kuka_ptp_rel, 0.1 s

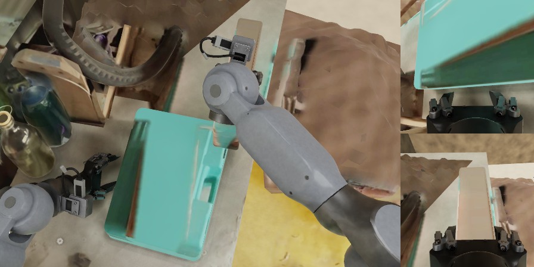R joints 11 70 -47 71 113 -28 58, 745 -68 180, 67 -3 -74, -4 -100 0, 64. L joints 67 -61 -23 -109 51 7 52, 494 193 31, 63 -29 -72, -76 -1 -65, 68. Camera 146 -95 1024, 44 9 -89, 20 -98 0

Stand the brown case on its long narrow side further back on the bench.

R: PTP_REL {A1 0.80, A2 1.30, A3 -0.27, A4 -3.85, A5 -0.77, A6 -1.12, A7 -2.46}
R: GRIP(22.3)
L: GRIP(67.6)
